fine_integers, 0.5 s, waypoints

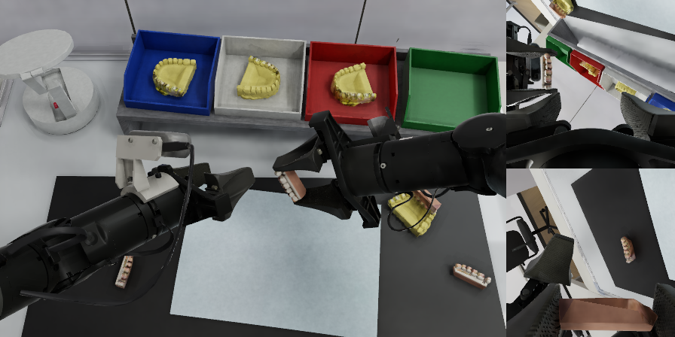R 295 -50 201, 17 82 -55, -42 -44 -79, 51. L 305 39 200, 60 -70 -39, 42 69 -60, 75. Camera 1 -1 770, 48 0 -88, -2 -100 -1
29536,-4954,20098,-20769,5639,715,5102,30546,3850,19976,1733,21103,-9914,7454

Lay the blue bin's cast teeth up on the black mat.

30188,-4873,21480,-22130,-3844,-3939,4018,39268,8062,18897,1592,22170,-5304,7456
